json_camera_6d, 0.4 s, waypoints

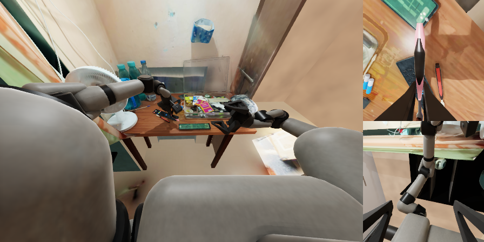R 148 -23 393, -95 -18 -24, -30 69 66, 89. L -67 -47 627, 12 67 73, -76 54 -36, 10. Base. Camera 461, 0 -72 -70
{"right": {"position": [0.148, -0.023, 0.393], "rotation": [-0.046, -0.696, 0.716, -0.300, 0.693, 0.655], "gripper": 0.089}, "left": {"position": [-0.067, -0.047, 0.627], "rotation": [0.636, 0.516, -0.574, -0.763, 0.535, -0.364], "gripper": 0.010}, "base": [0.000, 0.000, 0.000]}

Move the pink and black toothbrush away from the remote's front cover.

{"right": {"position": [0.149, -0.023, 0.392], "rotation": [-0.041, -0.695, 0.718, -0.295, 0.695, 0.656], "gripper": 0.089}, "left": {"position": [-0.087, -0.033, 0.613], "rotation": [0.875, 0.317, -0.366, -0.481, 0.659, -0.578], "gripper": 0.000}, "base": [0.000, 0.000, 0.000]}
